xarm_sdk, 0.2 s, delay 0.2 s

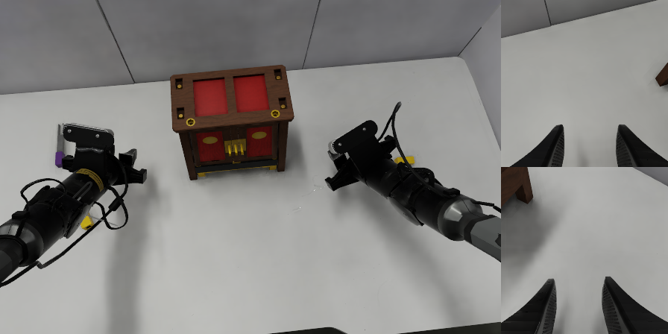R 446 -204 81, 68 23 -70, 46 -87 16, 33. L 471 222 96, 71 -18 -68, -28 -96 -4, 36. Camera 156 6 760, 37 -4 -93, -9 -100 1
right.set_servo_cartesian([445.8, -204.4, 81.0, 167.4, -44.4, 36.8])
right.set_gripper_position(278)
left.set_servo_cartesian([471.4, 222.0, 96.3, -177.0, -46.7, -18.2])
left.set_gripper_position(305)

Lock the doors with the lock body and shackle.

right.set_servo_cartesian([450.4, -266.6, 56.9, 169.0, -28.5, 22.5])
right.set_gripper_position(369)
left.set_servo_cartesian([474.4, 279.8, 65.7, -177.2, -32.4, -2.8])
left.set_gripper_position(378)
